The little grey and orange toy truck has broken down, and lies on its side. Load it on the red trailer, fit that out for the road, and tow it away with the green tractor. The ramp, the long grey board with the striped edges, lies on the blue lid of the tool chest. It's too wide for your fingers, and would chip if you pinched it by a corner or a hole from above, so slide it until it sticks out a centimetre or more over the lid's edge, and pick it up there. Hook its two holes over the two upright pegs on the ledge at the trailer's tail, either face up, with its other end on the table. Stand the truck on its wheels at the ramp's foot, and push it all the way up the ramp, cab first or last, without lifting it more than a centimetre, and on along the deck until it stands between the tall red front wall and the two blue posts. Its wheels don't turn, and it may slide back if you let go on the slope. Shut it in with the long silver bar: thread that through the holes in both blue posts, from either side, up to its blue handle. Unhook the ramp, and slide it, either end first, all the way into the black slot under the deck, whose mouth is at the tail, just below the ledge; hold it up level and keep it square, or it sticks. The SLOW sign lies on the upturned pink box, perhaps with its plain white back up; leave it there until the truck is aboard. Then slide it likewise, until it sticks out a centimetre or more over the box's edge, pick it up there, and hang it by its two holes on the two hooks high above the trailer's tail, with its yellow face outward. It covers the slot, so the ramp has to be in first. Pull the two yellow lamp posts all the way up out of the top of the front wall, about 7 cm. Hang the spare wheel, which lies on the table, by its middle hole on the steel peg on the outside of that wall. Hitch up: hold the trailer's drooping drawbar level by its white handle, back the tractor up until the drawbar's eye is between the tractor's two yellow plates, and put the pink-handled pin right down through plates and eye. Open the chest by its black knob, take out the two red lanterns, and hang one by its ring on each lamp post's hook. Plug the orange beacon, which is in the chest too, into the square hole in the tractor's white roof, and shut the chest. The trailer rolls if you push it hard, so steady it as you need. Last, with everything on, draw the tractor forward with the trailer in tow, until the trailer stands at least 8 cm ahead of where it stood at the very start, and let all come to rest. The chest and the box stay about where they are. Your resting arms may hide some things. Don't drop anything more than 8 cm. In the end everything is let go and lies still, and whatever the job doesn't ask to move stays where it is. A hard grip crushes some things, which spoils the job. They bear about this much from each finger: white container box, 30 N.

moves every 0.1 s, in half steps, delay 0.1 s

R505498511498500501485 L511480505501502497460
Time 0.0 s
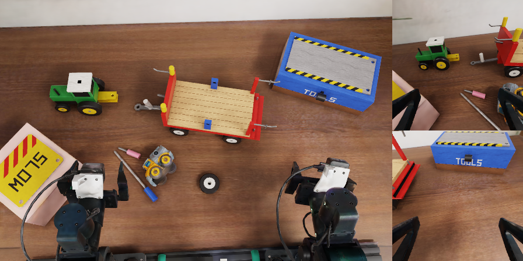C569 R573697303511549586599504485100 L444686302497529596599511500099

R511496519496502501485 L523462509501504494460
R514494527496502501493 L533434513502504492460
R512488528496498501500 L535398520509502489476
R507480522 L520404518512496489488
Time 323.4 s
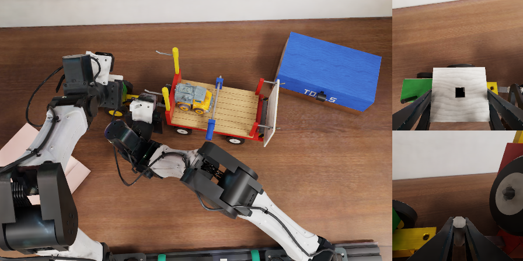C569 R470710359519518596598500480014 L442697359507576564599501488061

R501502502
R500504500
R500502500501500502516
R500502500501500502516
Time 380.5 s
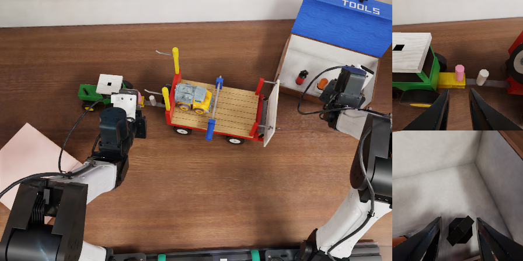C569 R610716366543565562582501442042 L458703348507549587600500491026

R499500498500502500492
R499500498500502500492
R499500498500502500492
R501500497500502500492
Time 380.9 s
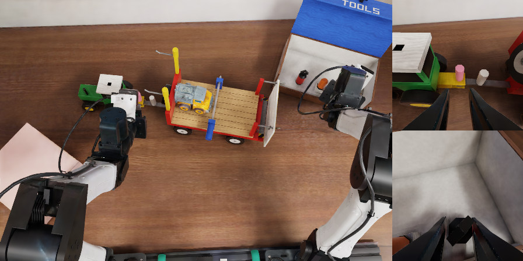C569 R610716366543565562581501442029 L458703348507549587600500491026

R501500497500502500492
R501500497500500500492
R501502497500500500492
R499502498500500500492
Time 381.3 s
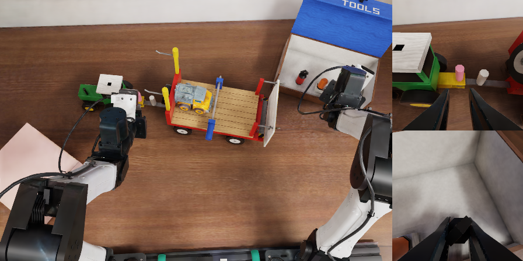C569 R610716366544565562581501442022 L458703348507549587600500491026

R499502498500500500495
R499502498500500500495
R499502498500500500506
hold
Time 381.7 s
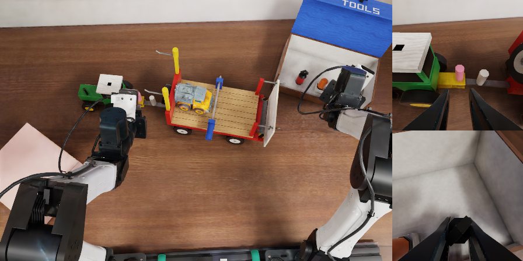C569 R610716366544565562581501441021 L458703348507549587600500491026

hold
R501504497
R501504497
R501504497
R498504497
R499504498
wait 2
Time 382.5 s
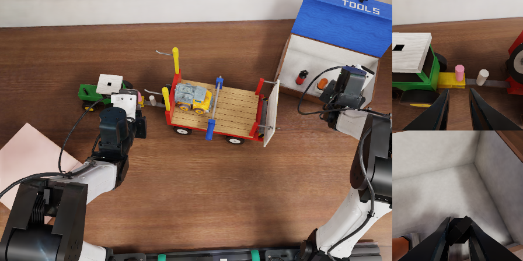C569 R610716366544565562581501441021 L458703348507549587600500491026

hold
R497476499 L509504489502512499530
R496452498 L519508475502524499530
R484424499500498500500 L526514463502534499514
R473400506504496499500 L526520456500538500500
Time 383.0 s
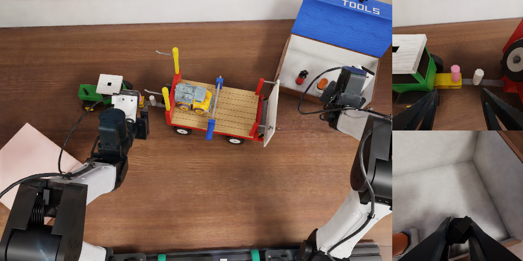C569 R610716363543569558581499441021 L460704346515548586599499484055

R471390522512496497500 L525514461501534502500
R462370533519494496500 L527512462503536501500
R457368529519492496500 L529510461503538501500
R464378525518494498500 L526512463503534501500
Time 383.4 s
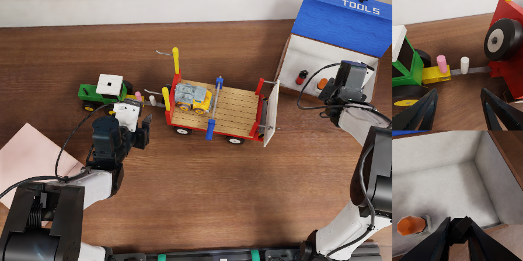C569 R604707362541571557582497443021 L463705341528548583595499468056

R466372521518494498500 L526510460503536501500
R466368511518494498500 L528512456503538501500
R469376511518494498500 L525512461502534499500
R475368502519494496500 L528512459502536499500
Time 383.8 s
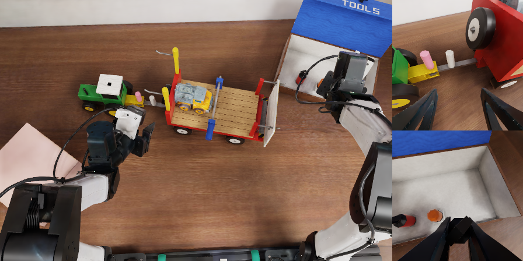C569 R600696361540571559584498446021 L466707337541547578589499454056

R480370489518494498500 L528512456502538499500
R482374484516492499500 L527516455502536499500
R481370479518490498500 L529518451502538499500
R476374473518488498500 L529522446499540498500
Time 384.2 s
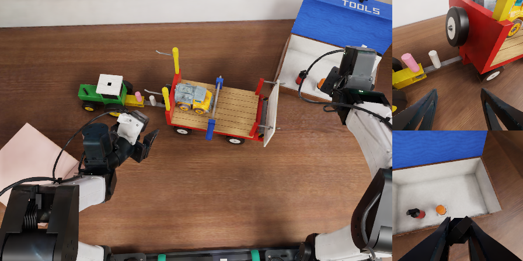C569 R598684356539570559584498447021 L470706333554544572580500440056

R476384473516486499500 L527524448499538498500
R467398462514484500500 L531526443499542498500
R459414451514482500500 L535530437499548498500
R460430459513484498500 L529530444499540498500
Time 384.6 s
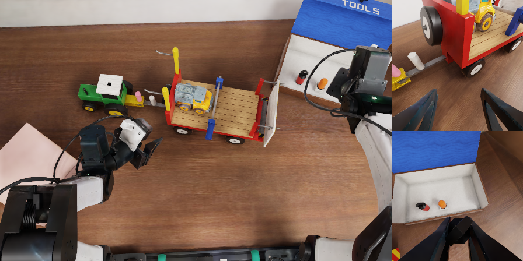C569 R596673349537568563586500450021 L473708327566544561568499426056

R450458452507480500500 L530522448502542496500
R442486443503478501500 L532520447502544496500
R444494446501478502500 L527516455502540496500
R439490450503476501500 L525504469509538496500
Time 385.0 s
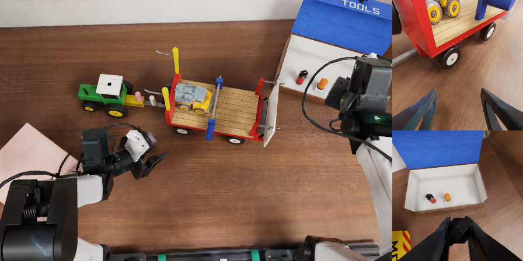C569 R589670340533567567590500456022 L477712318577545545552496415056

R432494450504476499500 L522500475511534495500
R425500447503474501500 L521502474509532496500
R426498444503474501500 L520504472509532496500
R428494445503476501500 L519502475509532496500
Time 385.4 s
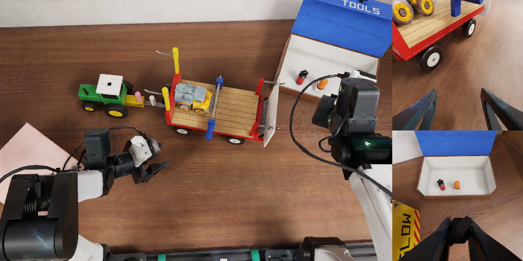C569 R579671333525567570594500467022 L480713314583544534539497408056

R432494447504478502500 L519502478510530493500
R434488446506480501500 L521500478510530493500
R434486443506480501500 L524502474510532493500
R451484456506486501500 L520500479510526493500
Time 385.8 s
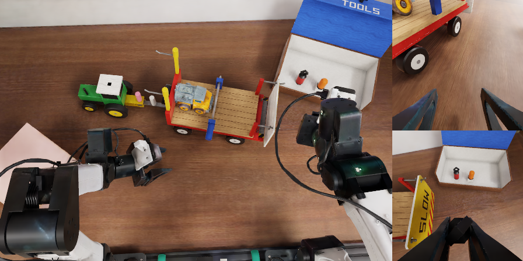C569 R568672325516567572598500478022 L481714311586544525529497404056

R455482458504488502500 L515498487510520493500
R450484455503486501500 L513498491508514494500
R441482453504484502500 L511498495504510495500
R445480458507486503500 L511498495501508494500
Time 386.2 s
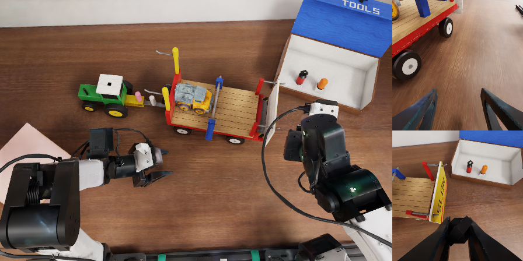C569 R557671317507568573600500491022 L482714310588543520522502402056

R447488461505488504500 L511498495498506494500
R447490466505488504500 L510500493498506494500
R443496469505488504500 L508500494498504494500
R441500470505488504500 L505498497
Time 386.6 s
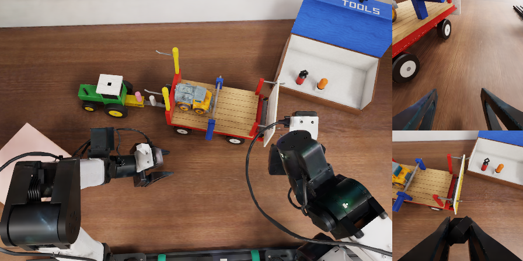C569 R546670311498567574600500502022 L483714309589541518520501402056

R436512474504488502500 L503498498
R433520476503488501500
R453516484503494501500
R455524494502496503500
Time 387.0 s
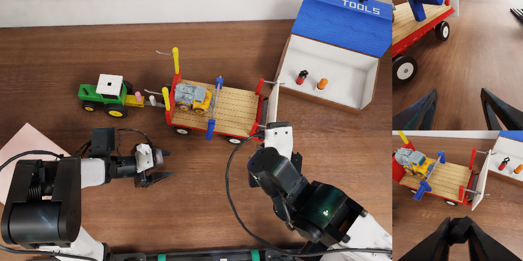C569 R535674307492567574599500512022 L484714309590540517519500402056

R451532502504496502500
R458532499501494502500
R465538502502494499500
R462538509503494501500
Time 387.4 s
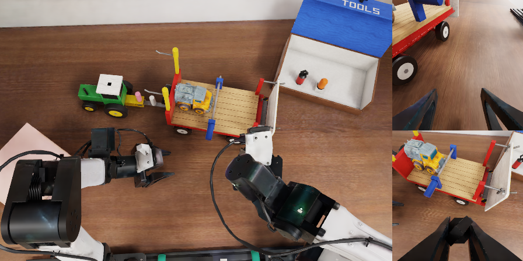C569 R527680309488566574599502514022 L484714309590540518519501402056

R455548512501492497500
R455552512499492496500
R451548514501490497500
R450548515501488497500
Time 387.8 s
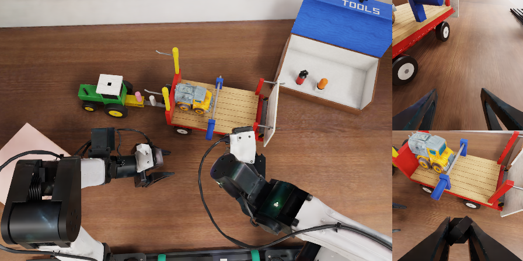C569 R519689312486565575599503516022 L484714309590540518519501402056

R447550514499486496500
R445554511498484494500
R442560503497484495500
R443564498498482497500
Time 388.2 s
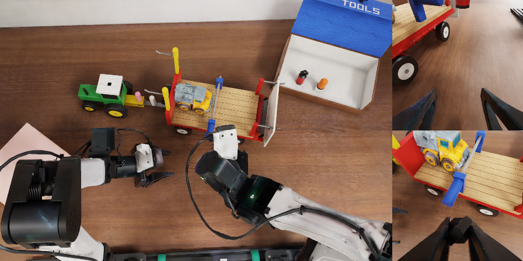C569 R511697317484564575598502520022 L484714309590540518519501402056

R444568490498482497500
R450566483497484495500
R463548482497486495500
R472538483498488497500
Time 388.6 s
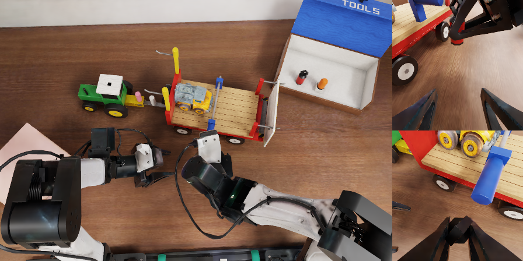C569 R503709316480565573597501525022 L484714309590540518519501402056

R475532488499490498500
R479528487499492498500
R485526489498492497500
R486522490499492498500
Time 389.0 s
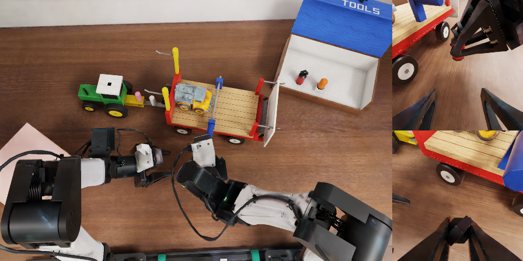C569 R501713316479565573596501527022 L484714309590540518519501402056

R486516490499492498500
R490518490499494498500
R489516491499494498500
R490518490499494498500
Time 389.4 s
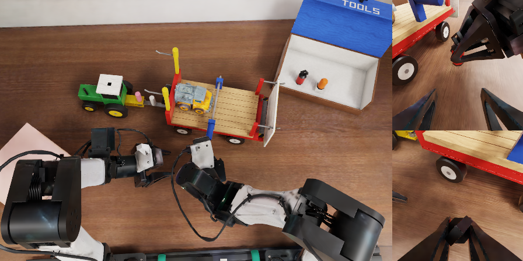C569 R500716316478565573596501527022 L484714309590540518519501402056

R492518488499494498500
R492516491499494498500
R492518491499494498500
R492514491499494498500
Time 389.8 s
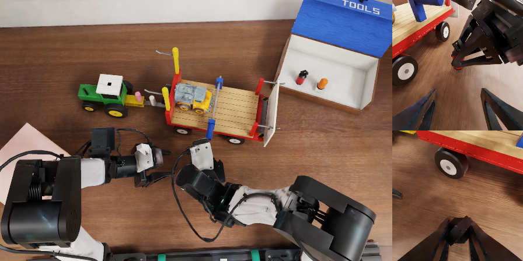C569 R500719316478565573596501527022 L484714309590540518519501402056

R493508490499494498500
R492502491499494498500
R490500492500494500500
R490498492500494500500
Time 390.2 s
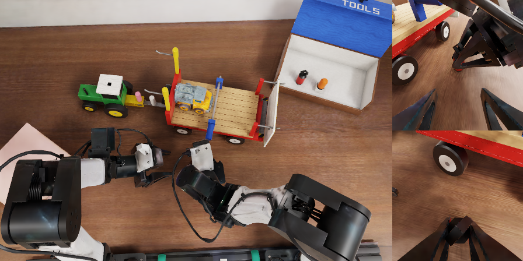C569 R500720315479565573596501527022 L484714309590540518519501402056

R492500491500494500500
R493500493
R495500496
R496498498
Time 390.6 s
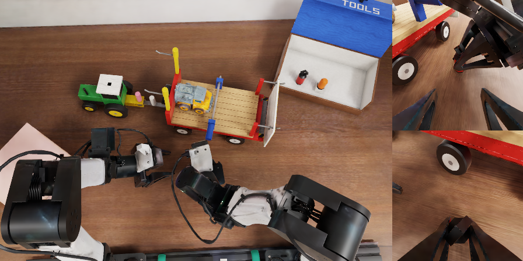C569 R500720315477565572596501529022 L484714309590540518519501402056

hold
hold
hold
hold
R500498500500500500526
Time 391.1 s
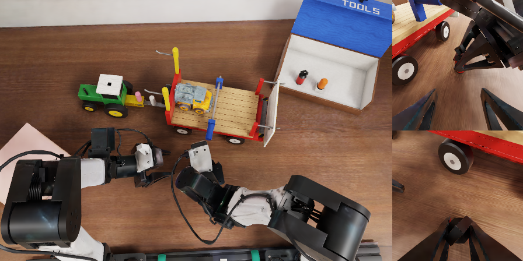C569 R499720314477566572595501530022 L484714309590540518519501402056

R500498500500500500526
R498498501500500500515
hold
hold
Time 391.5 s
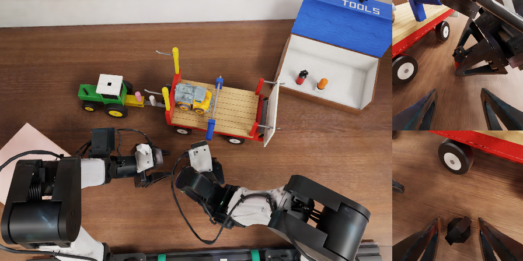C569 R499720314477566572595501530047 L484714309590540518519501402056

hold
R504484485
R510470469
R511446463
R513432467505506507500
R512426482506508508500
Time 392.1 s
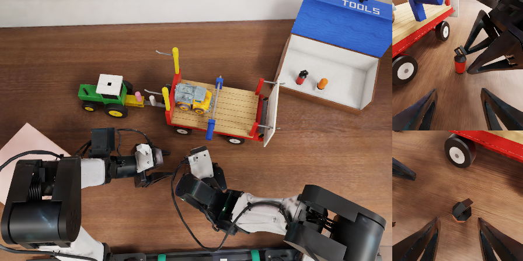C569 R501715308476568569594498534047 L484714309590540518519501402056

R510422493506508508500
R506416501506508508500
R495404506507508510500
R485392510509508513500
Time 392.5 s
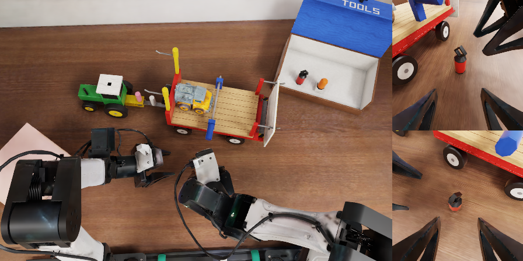C569 R504707304479569569594496533047 L484714309590540518519501402056

R485390510507506514500
R488390508507506514500
R490388507507506514500
R490390507509506513500
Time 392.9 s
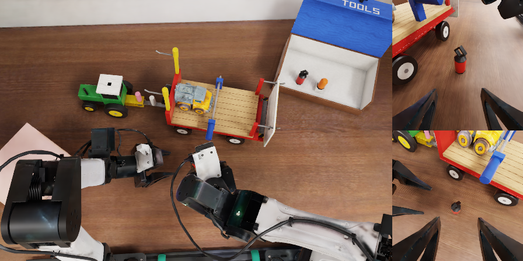C569 R504693304478569569594497533047 L484714309590540518519501402056

R490394507508506512500
R491422508508506512500
R492446510506506513500
R497466509506506508500
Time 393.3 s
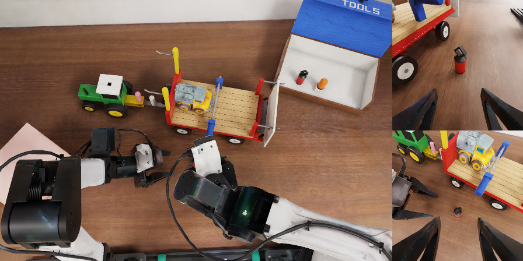C569 R503684304477568570594498533047 L484714309590540518519501402056

R497470509506506508500
R495470511506506508500
R497470509506506508500
R498474508505506507500
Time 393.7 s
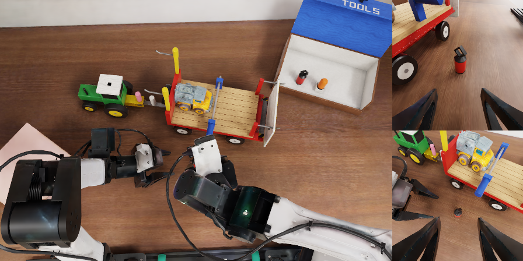C569 R502682304477567571595499532047 L484714309590540518519501402056

R501484504503504505500
R499492503
hold
hold
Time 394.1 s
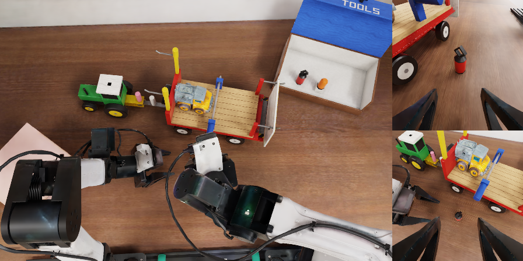C569 R502680305477565572595500530047 L484714309590540518519501402056

hold
L508504502
L517506503
L527512501
L530514499493500500500
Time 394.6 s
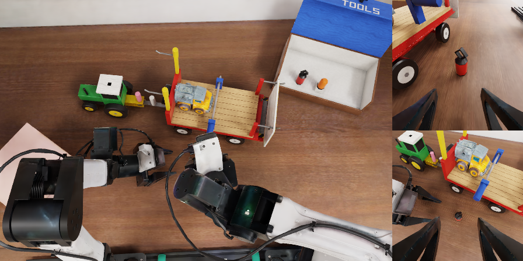C569 R502680305477565572595500530047 L486714310590539518518505402056

L533518499488498501500
L534518501489498502500
L536520502489496502500
L536520502489496502500
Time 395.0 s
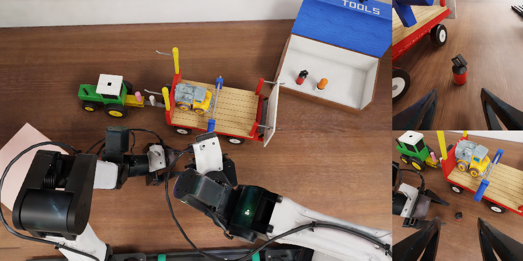C569 R502680305477565572595501530047 L492716310590539517516505401056

L534522504488496501500
L528522502488494501500
L522518504489494502500
L514514503489494502500
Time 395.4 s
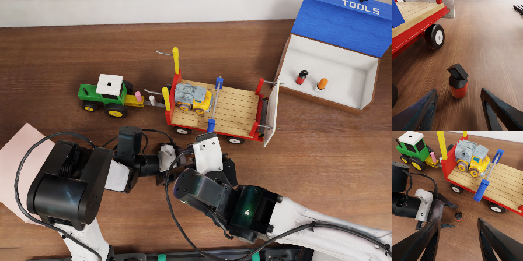C569 R502680305477565572595501530047 L498719310591539516516504401056

L512510507494496502500
L513510508
L515508507
L516508509
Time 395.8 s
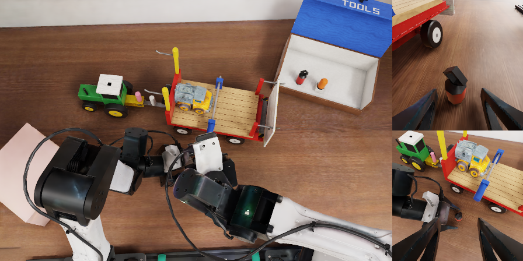C569 R502680305477565572595501530047 L501721310590540515517501401056

L515506511
L511506512
L505502514
L503498515
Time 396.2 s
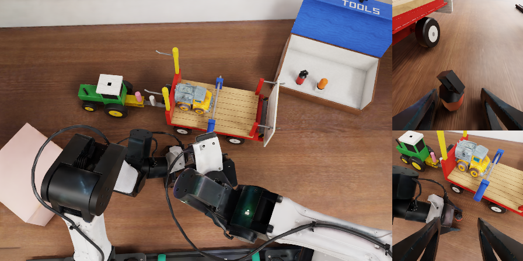C569 R502680305477565572595501530047 L502722309590541515517499401056

L503494515
L503494515
L503494515
L503494515
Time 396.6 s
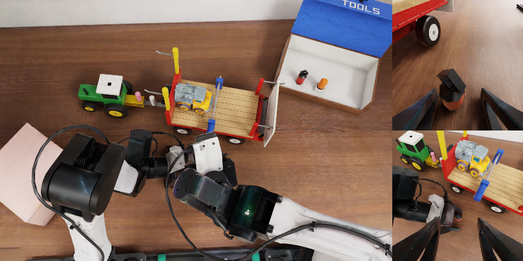C569 R502680305477565572595501530047 L502723310590541516517499402056

L502494513
L501496509
L501498504
hold
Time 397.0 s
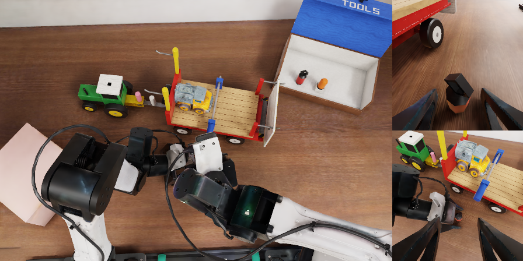C569 R502680305477565572595501530047 L502722311590541516518500402056

L500500500500500500495
L500500500500500500495
L500500500500500500492
L500500500500500500492
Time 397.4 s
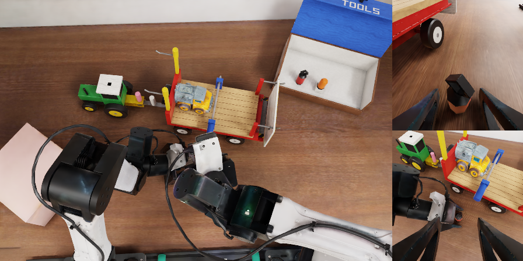C569 R502680305477565572595501530047 L502722311590541516518501402050

L500500500500500500492
L500500500500500500492
L500500500500500500492
L500500500500500500492
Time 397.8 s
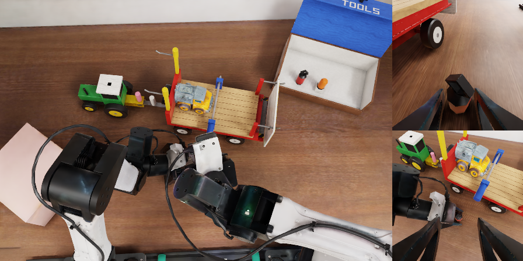C569 R502680305477565572595501530047 L502722311590541516518501402037

L500500500500500500492
L500500500500500500492
L500500500500500500492
L500500500500500500492
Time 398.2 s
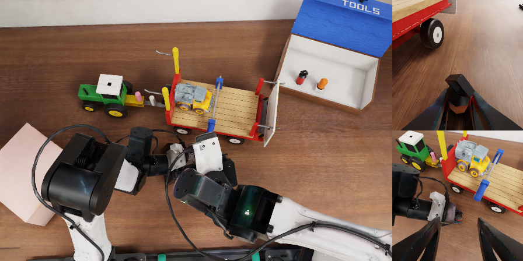C569 R502680305477565572595501530047 L502722311590541516518501402025

L500500500500500500492
L500500500500500500492
L500500500500500500495
L500500500500500500506
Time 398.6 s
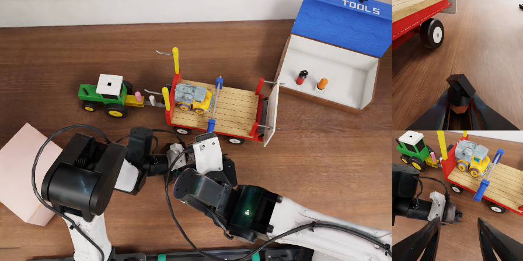C569 R502680305477565572595501530047 L502722311590541517518501402022

hold
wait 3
R526492514500500500495 L500482500
R552486527503498501495 L500464500
R550486524503498501494 L500462500
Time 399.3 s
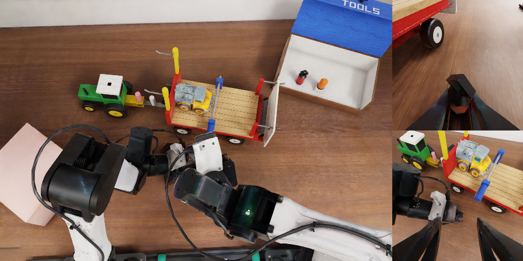C569 R504678306475564572595502531043 L502722311589542515518498402022

R563490525503498498500 L500442507503498498500
R568498529502496496500 L499434506501496497500
R563502525501496494500 L500436510502494496500
R560496524501494494500 L499426513501492494500
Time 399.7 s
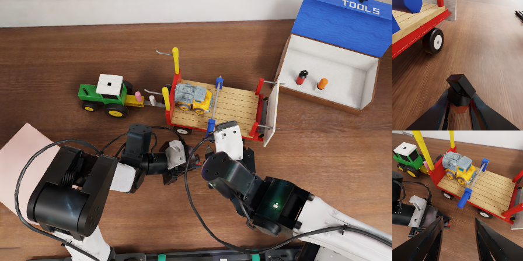C569 R514674311475561575595503530040 L502713311590541517519498402022

R564498526501492494500 L495422511494490495500
R574498530502492496500 L492408513494488495500
R569496526502490496500 L489402520495486493500
R562498523501488494500 L483406521495484493500
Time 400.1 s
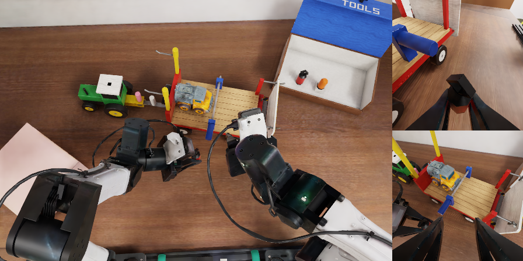C569 R524671316475560576596503529040 L502704311589541517522492403022

R556502522501488494500 L476412521494484495500
R553502522499488496500 L465424526497484495500
R551502518501488497500 L458430531501486497500
R551498518501488497500 L451444531502490499500
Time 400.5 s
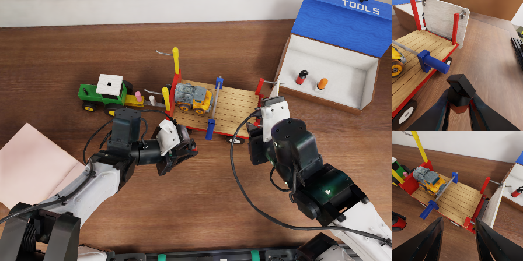C569 R536669323475558577595501530040 L498692314588542522531485406022

R550494519502488499500 L448448531507494500500
R548492521503486501500 L445454533514496500500
R546488522503486501500 L444458531518500502500
R546490524504486502500 L441462531519502504500
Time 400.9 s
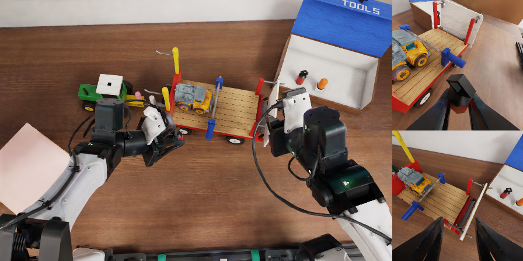C569 R545668326475558577595500530040 L490688318586545526536482409022

R544492528507486503500 L440464533522504504500
R546500532507486503500 L438470537521504505500
R550512531507486503500 L437474538518504505500
R553530532504486502500 L438472540519504504500
